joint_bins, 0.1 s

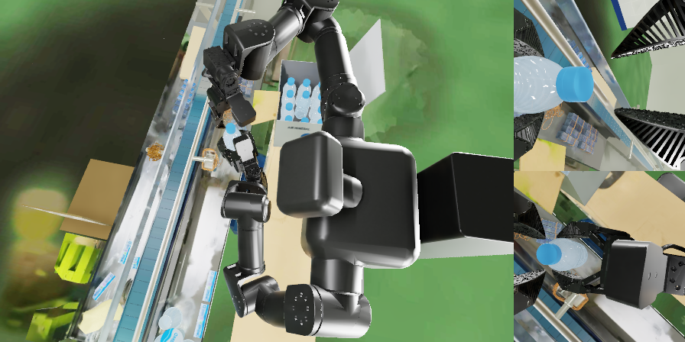R joints 94 -102 -116 -142 -8 24 102, 305 -249 491, 0 0 -100, 77 64 0, 39. L joints -30 9 -64 -125 49 55 35, 315 -267 373, 49 -78 -40, -85 -53 0, 62. Camera 161 167 1242, 5 -33 -94, -99 -14 0

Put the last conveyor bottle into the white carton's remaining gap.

128 128 128 128 128 128 128 106 128 128 128 128 128 128 128 58
